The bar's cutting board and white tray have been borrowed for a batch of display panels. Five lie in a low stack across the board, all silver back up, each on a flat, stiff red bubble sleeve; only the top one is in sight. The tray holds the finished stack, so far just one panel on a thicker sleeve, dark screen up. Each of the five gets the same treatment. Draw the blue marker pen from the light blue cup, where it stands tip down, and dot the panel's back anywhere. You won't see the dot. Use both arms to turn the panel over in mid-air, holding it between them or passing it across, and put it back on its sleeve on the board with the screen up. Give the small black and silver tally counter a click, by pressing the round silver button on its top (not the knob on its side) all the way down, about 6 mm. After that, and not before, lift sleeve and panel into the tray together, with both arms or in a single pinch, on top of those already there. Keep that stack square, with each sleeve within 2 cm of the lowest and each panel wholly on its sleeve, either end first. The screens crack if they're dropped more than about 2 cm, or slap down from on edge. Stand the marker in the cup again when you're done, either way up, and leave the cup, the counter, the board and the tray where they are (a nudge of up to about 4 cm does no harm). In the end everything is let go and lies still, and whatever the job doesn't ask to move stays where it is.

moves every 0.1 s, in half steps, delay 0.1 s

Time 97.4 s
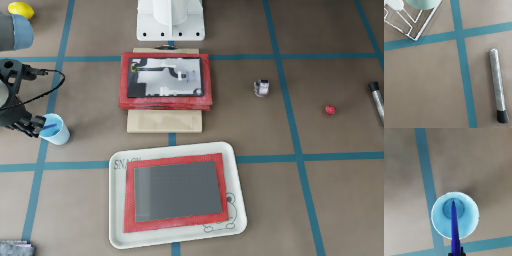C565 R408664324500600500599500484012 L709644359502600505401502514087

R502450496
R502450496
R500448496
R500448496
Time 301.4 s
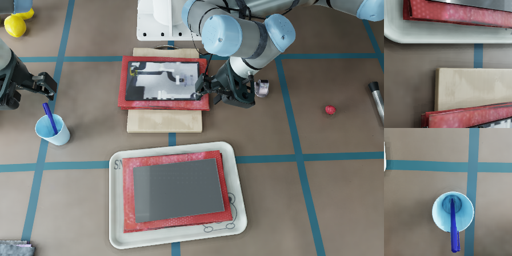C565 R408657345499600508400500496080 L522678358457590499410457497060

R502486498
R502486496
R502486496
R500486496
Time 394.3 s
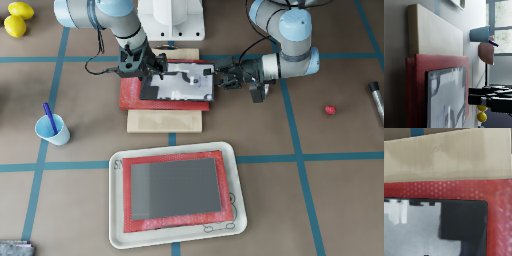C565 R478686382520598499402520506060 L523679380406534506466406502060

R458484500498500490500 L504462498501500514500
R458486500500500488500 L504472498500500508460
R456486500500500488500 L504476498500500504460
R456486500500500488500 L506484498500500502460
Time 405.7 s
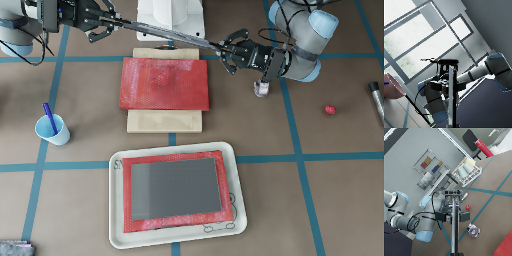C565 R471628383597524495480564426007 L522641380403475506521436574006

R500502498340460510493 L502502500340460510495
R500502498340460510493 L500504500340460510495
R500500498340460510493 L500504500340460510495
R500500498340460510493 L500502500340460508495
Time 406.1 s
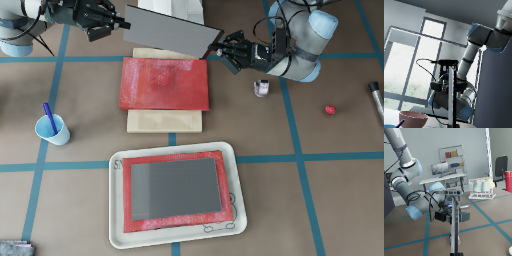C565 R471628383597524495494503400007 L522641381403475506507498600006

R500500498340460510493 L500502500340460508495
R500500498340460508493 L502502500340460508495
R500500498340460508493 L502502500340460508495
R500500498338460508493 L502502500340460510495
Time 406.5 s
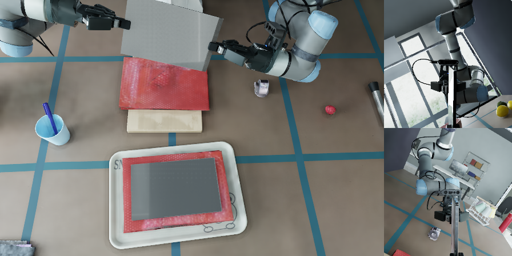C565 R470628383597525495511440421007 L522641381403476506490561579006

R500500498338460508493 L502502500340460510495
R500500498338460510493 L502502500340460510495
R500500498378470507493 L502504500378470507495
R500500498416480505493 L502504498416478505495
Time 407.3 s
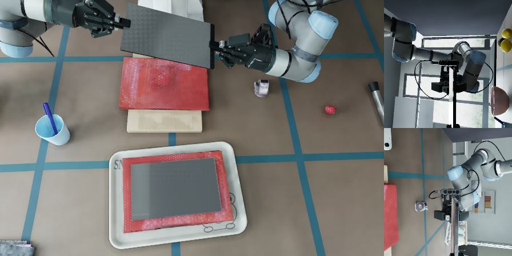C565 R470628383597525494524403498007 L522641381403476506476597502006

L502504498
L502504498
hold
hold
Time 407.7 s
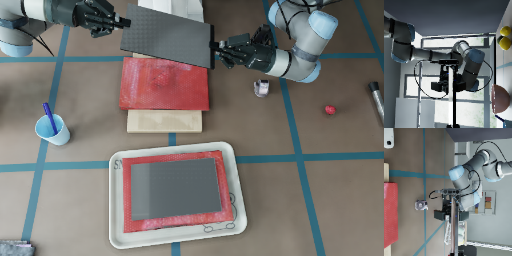C565 R470628383597525494525403499007 L522641380403476506476597500006

hold
R500502500502500498533
R500502500502500498533
R500504500502500498533
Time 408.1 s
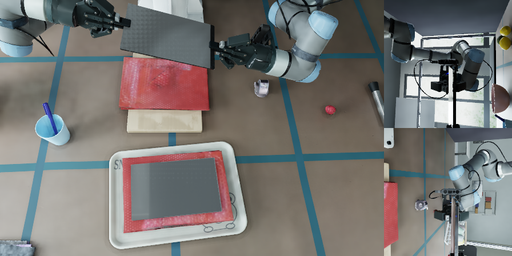C565 R470628383597525494525403499007 L522641380403476506476597500006

R500506500502500498533
R492504500502500500523
R484500501502500500507
R476496501
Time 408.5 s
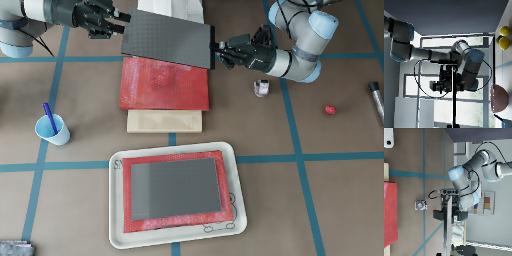C565 R470628383597524494524403499040 L522642380403476506476597501005

R468494503
R466490503
R464490503
R464488503 L494508502498500492495
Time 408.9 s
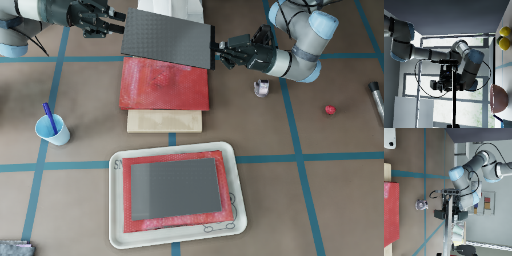C565 R466627383597524494524403500040 L522642380403476506476597501005

R464488503 L490518504499500486495
R472492503542510498500 L484528503499500478495
R482494501580520495500 L482534505497500474495
R490498502616530492500 L480538503497498472495
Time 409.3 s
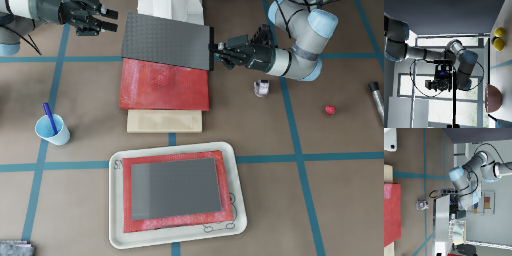C565 R462626383597524494524403492040 L521645381402483506483598501005

R496500502640536491500 L480538503497498472495
R498500500652538492500 L482540503497498472495
R500500502658540490500 L480540503497498472495
R500502502662540490500 L480540505499498470495
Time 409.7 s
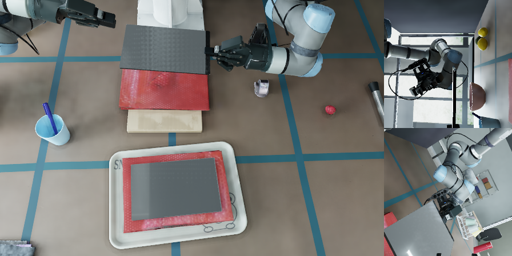C565 R462626383597524494515424437040 L519650381400495505495600500005

R500502502662540490500 L480540505499498470495
R500502502662540490500 L480540505499498470495
R500502502664540490500 L480540505497498470495
R502504502664540490500 L480540505497500470495
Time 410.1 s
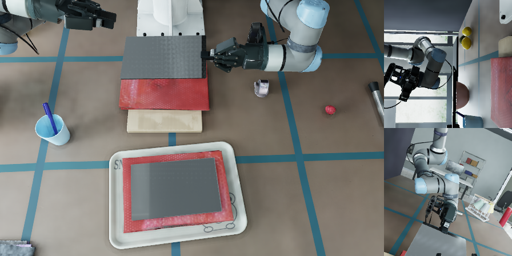C565 R462625383597524494499479402040 L517655382400507504507600500005

R502504502664540490500 L480540505497500470495
R502504502664540490500 L480540505497500470495
R502504502664540490500 L480540507499498470495
R502504502666540490500 L482540507499498472495
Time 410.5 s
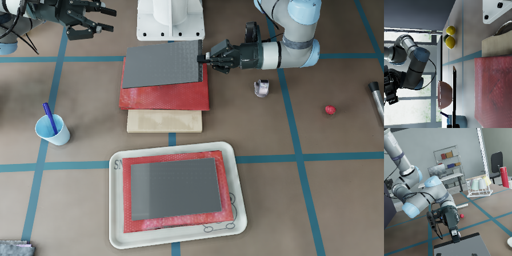C565 R462625383597524494484545412040 L515660382402520503520598500005

R500504502666540490500 L482540507499498472495
R500504502666542490500 L486536505499500478495
R500504502666542490500 L490532504499500486495
R498514502628534501526 L492528502498500492495
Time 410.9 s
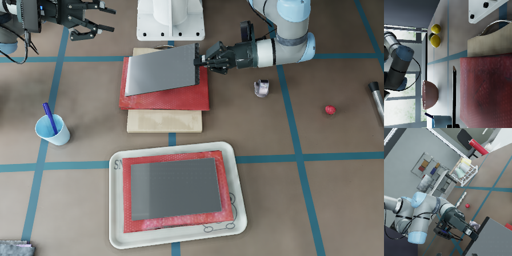C565 R462626383597524494476589462040 L513664383405530502530595500005

R494526502590524511526 L496530500
R492536502553514522526 L498528500
R488544502529508527526 L498528500
R486546499515504531514 L498526500
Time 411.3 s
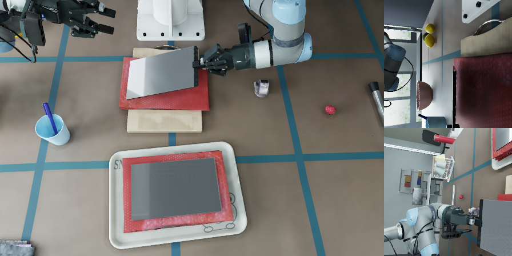C565 R461628383595531495469595498066 L513668383405532502532595499005

R486548499509502532500 L498526500
R486550499507500534500 L496522500500500500540
R486550499505500534500 L496518500500500500540
R486550499505500534500 L496514500500500500540
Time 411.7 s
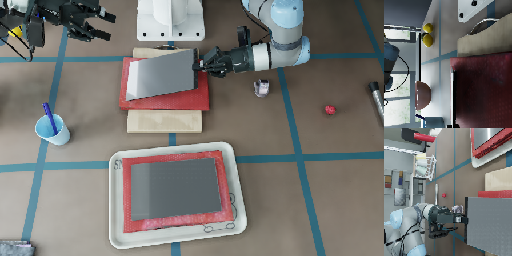C565 R459634383590543495457590501065 L512671383405532502532595499005

R484550499505500534500 L496512500500500500540
R484550499505500534500 L494508500500500504540
R484548499505500534500 L494508500500500510528
R484548499503500534500 L494518500498502496515
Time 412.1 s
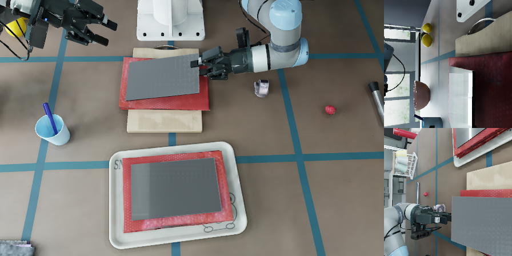C565 R458640383583556496444583501065 L512672383405531502531595500045

R484548499503500534500 L494528500499502480515
R484548499503500534500 L496540500498500460500
R484550499503500534500 L494544500498500448500
R484550501505500532500 L496548500498500438500
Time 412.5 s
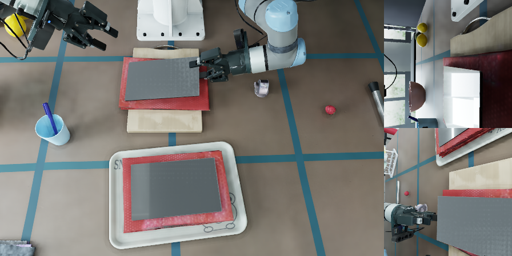C565 R456645382574567496433574501065 L511676383408540502540592499060

R486550501505500532500 L496548500498500434500
R486548503505500532500 L496548502499502432500
R486548503505500534500 L498546502499502432500
R488548504503500534500 L498536504500502448500
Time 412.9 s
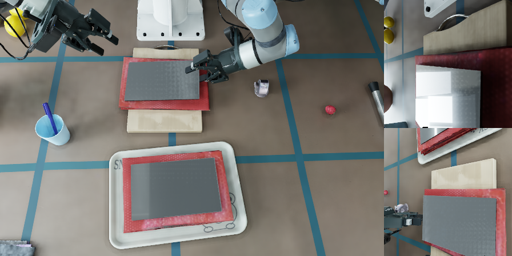C565 R454651382564576497424564502065 L511682383423563501563577499060

R488548504503500534500 L500524504499502464500
R490550502503500534500 L504514502499500480500
R492550502503500534500 L510508500500500490500
R494550502503500532500 L514504501
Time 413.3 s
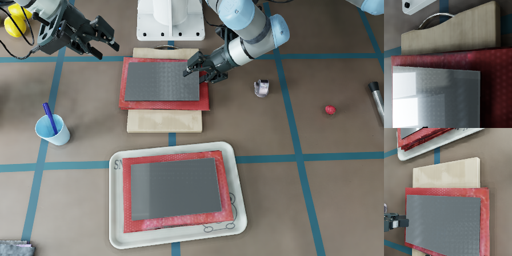C565 R452657382553585498415553501065 L511685383432574502574568498060

R496550502503500530500 L518504501
R500548504503500524500 L522502501
R504548504503500520500 L526502499
R506548504501502518500 L526502499
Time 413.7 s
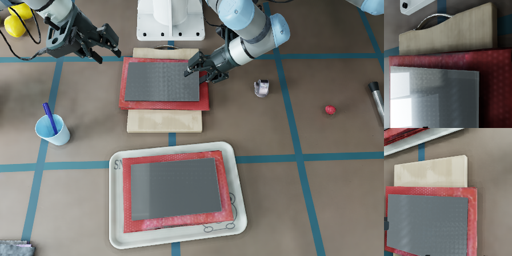C565 R452662382543590499410543501065 L512685383433574502574567498060

R508550502501502516500 L526502499
R508540502502502512500 L522502499
R508538502502502510500 L520496499
R510534502502502510500 L516488499
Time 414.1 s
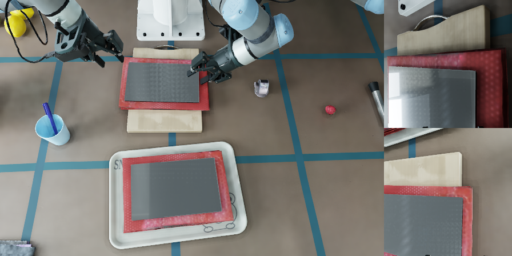C565 R453667382537593499407537501065 L515685383433574502574567498060

R510532502502502508500 L514484499
R510532502502502508500 L512480498498500492500
R510530502502502508500 L512480498499500486500
R508528502502502508500 L514480499499502480500
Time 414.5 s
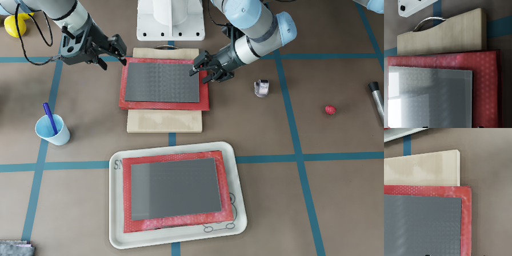C565 R454671382534594499406534501065 L516684383434575502575566499060

R508526502502502506500 L510480496499502478500
R508524502502500506500 L510482496499500478460
R506524502502500506500 L510484496499500480460
R506522504 L508486496499500480460
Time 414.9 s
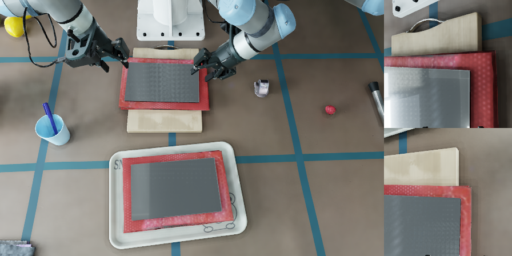C565 R455673382532595499405532501065 L518681383441581502581559498060

R506520504 L508488496499500482490
R506518504502502504500 L508488496499500484460
R506516504 L506490496499500486469
R504514502500502504500 L506490496498500488480
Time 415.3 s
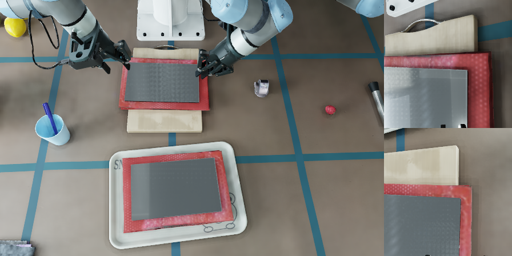C565 R455675382530595500405530501065 L519680383447585502585553498020

R504514502 L504492496498500490480
R504514502 L502492498500500490493
R504514502502502504500 L502492498500500490500
R504512504 L502492498500500490500
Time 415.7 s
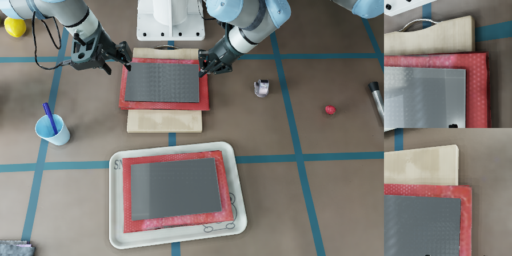C565 R456676382529596499404529501065 L519679383451587501587549498001

R504512504 L502492498498500490500
R504512504 L502492498498500490500
R504512504502502504500 L500492498498502490500
R504512504 L500492498500502490500
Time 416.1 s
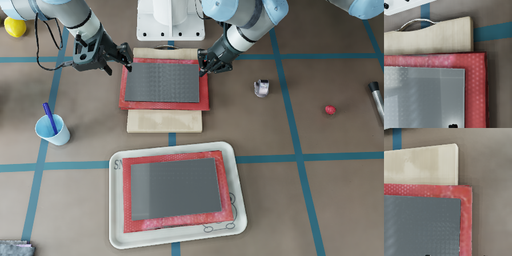C565 R456677382528596500404528501065 L519678383454589501589546498001

R502512504 L500492500500502492500
R502512502 L500492500500500492500
R502512502 L500492500500500492500
R502510502 L500494498500500492500
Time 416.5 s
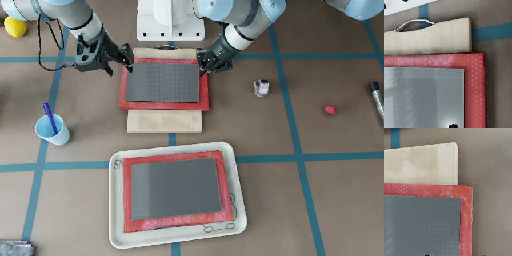C565 R456678382527596500404527501065 L519677383458591501591542498001

R502508502 L500496498
R502506504
R504504504
R502504504
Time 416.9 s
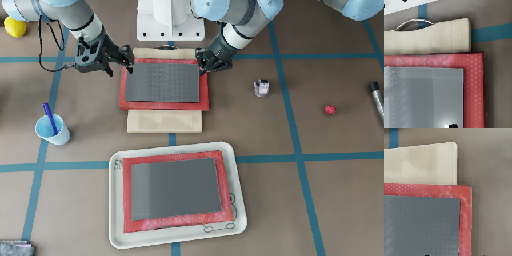C565 R456679382527596500404527501065 L519677383460592502592540498001

R502502502
hold
hold
hold
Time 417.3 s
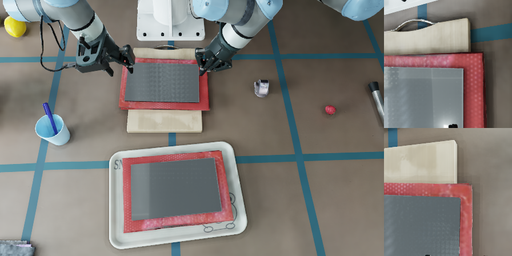C565 R457679382527596500404527502065 L519677383460592502592540498001

hold
L504500500500498500500
L512500496502492498500
L526502495506480496500
L544506492510468492500
L562508488516454489500
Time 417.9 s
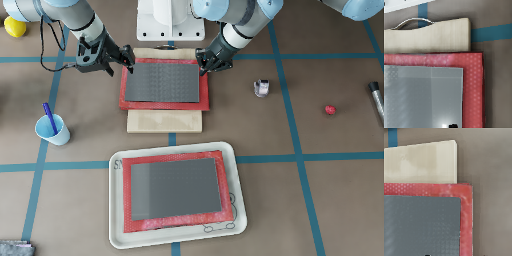C565 R457679382527596500404527502065 L521677382461592501592539503001

L581508485521442485500
L597510484523430481500
L609508482525418477500
L621508483525410475500
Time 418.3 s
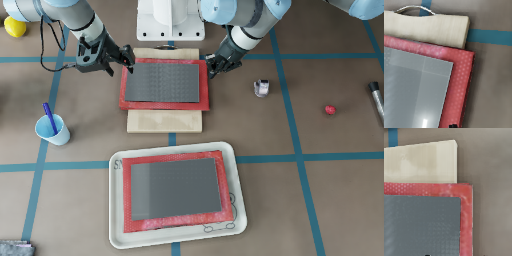C565 R457679382527596500404527502065 L530678381467594500590531529001

L629506483525402475500
L635504485525398475500
L637500487523394475500
L639498489521392475500
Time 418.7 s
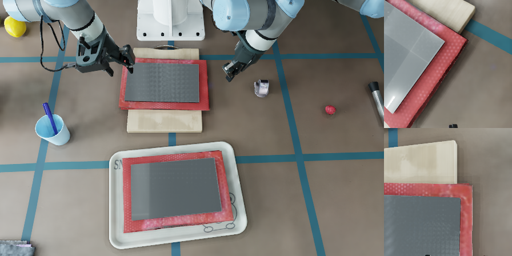C565 R457679382527596500404527502065 L546679379478598499574517565001

L636496491519394475500
L632494495515396475500
L624492497513402476500
L614490498511408478500
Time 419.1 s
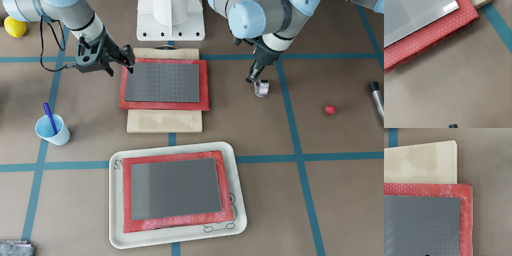C565 R457679382527596500404527502065 L562678377489599499539505592001

L602490500507418480500
L588490501505430482500
L572492503505442486500
L552494502502458490500
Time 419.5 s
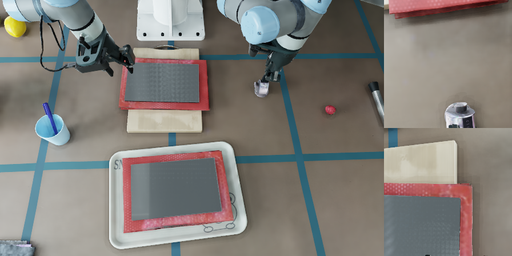C565 R457679382527596500404527502065 L573677377497600500508500600001

L534496503502474494500
L520496503500484496500
L512498502500492498500
L506498502
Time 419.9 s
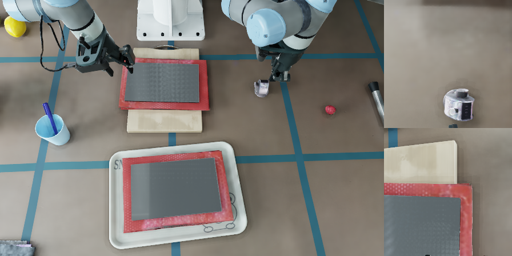C565 R457679382527596500404527502065 L577676378500600500497500600001

L504500500
hold
hold
hold
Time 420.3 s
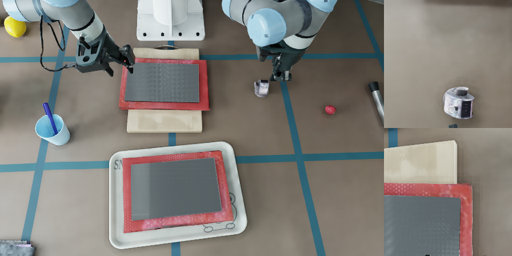C565 R457679382527596500404527502065 L577676378500600500496500600001

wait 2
L490506498
L482512495
L474520495
L470528495
L474534499
L480540503
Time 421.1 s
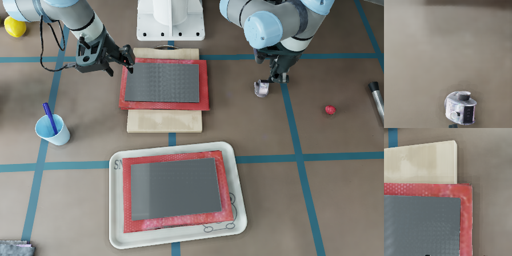C565 R457679382527596500404527502065 L575679377500600500496500600001

L486536505
L492534508
L494528508
L496522508
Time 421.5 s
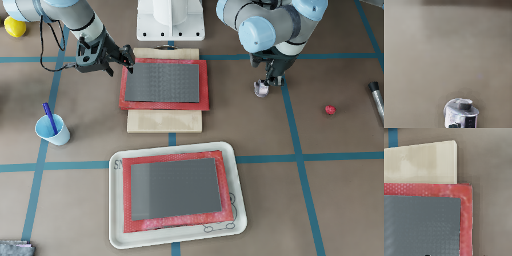C565 R457679382527596500404527502065 L574683377500600500496500600001

L498518506
L500514506
L500510504
L500508504
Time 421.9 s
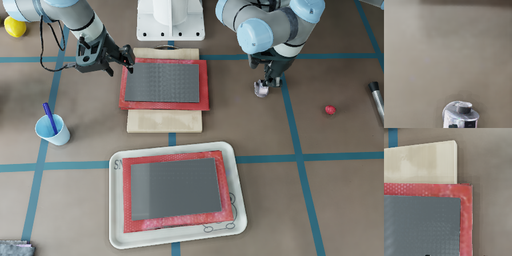C565 R457679382527596500404527502065 L573685378500600500496500600001

L500506504
L500506504
L500494500
L500484498
L500472498502500500540
L500462498502500500540
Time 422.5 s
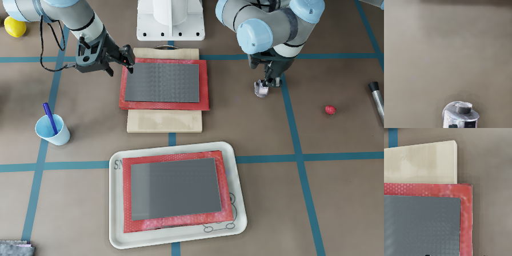C565 R457679382527596500404527502065 L574684378500600500496500600001

L496456498500500500540
L496454500500500500540
L496454502500500500540
L496452504500500500531
